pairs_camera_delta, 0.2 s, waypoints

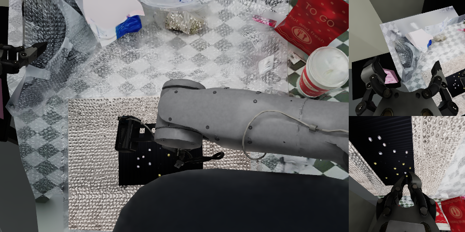R 12 53 992, -1 23 97, 11 -97 23, 5. L -288 -151 838, 28 -64 72, 94 35 -5, 121. Camera 1024, 0 -20 -98

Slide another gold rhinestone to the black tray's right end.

R: position x=+6 y=+1 z=+4 rotation rx=-0.1 ry=+0.1 rz=-0.2 grip=-1
